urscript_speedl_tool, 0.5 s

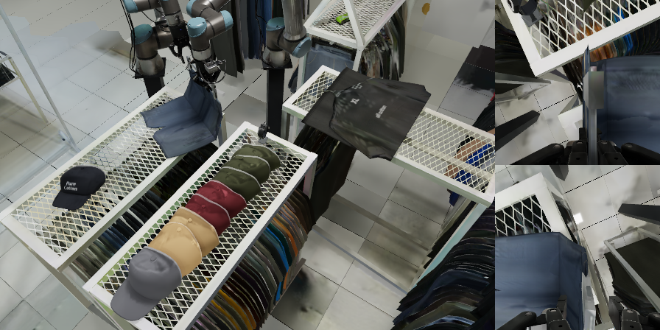R -304 1085 1534, 21 94 -25, 85 -5 52, 50. L -198 1116 1356, 6 100 -1, -86 4 -50, 8. Camera 1309, -2 77 63, 100 3 0

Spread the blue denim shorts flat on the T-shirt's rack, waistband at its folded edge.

speedl(in_tool([-0.023, -0.135, -0.118, 0.10, -0.16, -0.23]), a=5) # right
rq_move(84) # right
speedl(in_tool([0.001, 0.000, -0.006, -0.01, 0.00, -0.01]), a=5) # left
rq_move(255) # left
